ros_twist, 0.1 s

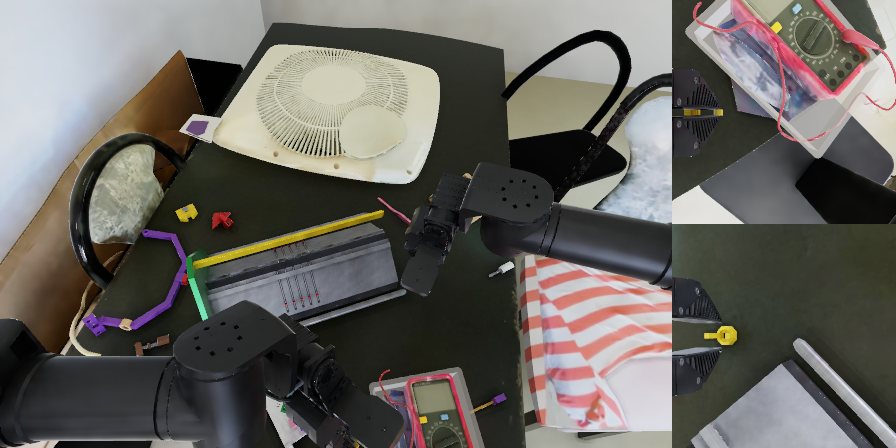R 523 -160 58, 22 -15 -96, 56 83 0, 24. L 206 50 85, -20 -22 -95, -69 72 -2, 5. Camera 142 78 750, 57 -8 -82, -13 -99 0

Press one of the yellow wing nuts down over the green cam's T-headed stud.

right_twist: {linear: {x: 0.000, y: 0.000, z: 0.000}, angular: {x: 0.00, y: 0.00, z: 0.00}}
right_gripper: {position: 0.024}
left_twist: {linear: {x: 0.045, y: 0.060, z: 0.056}, angular: {x: -0.13, y: 0.01, z: -0.62}}
left_gripper: {position: 0.000}
